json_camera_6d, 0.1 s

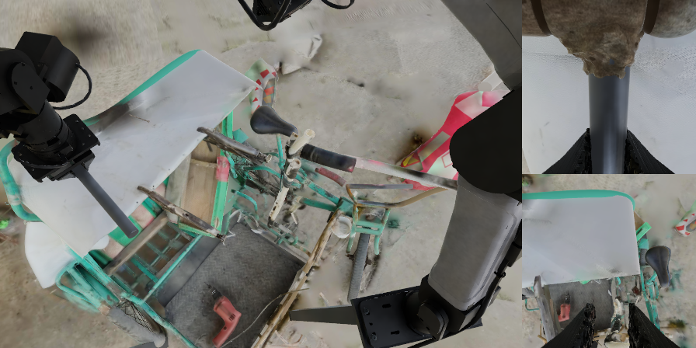R 5 -255 489, -45 3 89, 69 -63 36, 24. L -322 -10 547, -17 38 91, 70 -60 39, 19. Camera 564, 9 -42 -90
{"right": {"position": [0.005, -0.255, 0.489], "rotation": [-0.572, -0.778, -0.261, 0.688, -0.628, 0.364], "gripper": 0.024}, "left": {"position": [-0.322, -0.010, 0.547], "rotation": [-0.695, -0.700, 0.161, 0.697, -0.604, 0.387], "gripper": 0.019}}

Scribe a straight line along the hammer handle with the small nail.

{"right": {"position": [0.005, -0.255, 0.489], "rotation": [-0.573, -0.777, -0.262, 0.687, -0.629, 0.364], "gripper": 0.024}, "left": {"position": [-0.321, -0.021, 0.534], "rotation": [-0.687, -0.713, 0.139, 0.706, -0.610, 0.360], "gripper": 0.000}}
